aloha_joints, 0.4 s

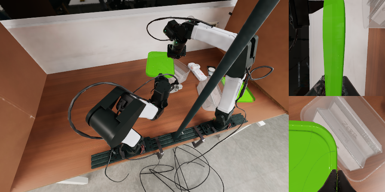R joints 26 107 106 -68 21 42, 414 -118 228, 46 -17 -87, -35 -94 0, 2. L joints -55 76 19 55 -36 89, 280 17 217, 94 -33 -3, -3 0 -100, 14. Camera -168 234 667, 59 -16 -79, -26 -96 0
[-0.966, 1.324, 0.338, 0.961, -0.632, 1.558, 0.16, 0.445, 1.869, 1.851, -1.186, 0.374, 0.737, 0.02]

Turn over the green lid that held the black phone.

[-0.965, 1.320, 0.336, 0.960, -0.633, 1.558, 0.00, 0.443, 1.869, 1.850, -1.189, 0.366, 0.728, 0.26]
